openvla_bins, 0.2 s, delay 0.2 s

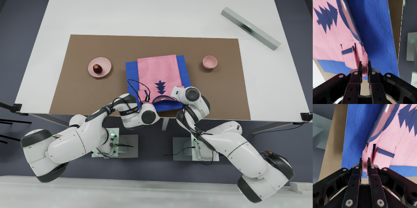R 173 -34 1078, 0 4 100, -37 -93 4, 12. L -71 1 1063, -10 -18 98, -17 97 16, 12. Camera 1179, 0 -33 -94

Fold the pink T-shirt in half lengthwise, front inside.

128 130 129 128 129 128 1 128 131 130 128 128 128 0
